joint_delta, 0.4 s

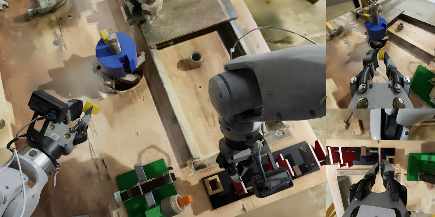R joints 44 -75 -61 -105 -100 -31 -57, 250 -141 96, -51 2 -86, -4 100 5, 4. L joints -39 -68 87 -108 -26 -3 54, 486 147 133, 65 -66 -37, -71 -71 0, 13. Camera 223 42 798, 30 -9 -95, -29 -96 0

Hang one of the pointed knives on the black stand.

R508514485493486511494496 L500500500500500500500487
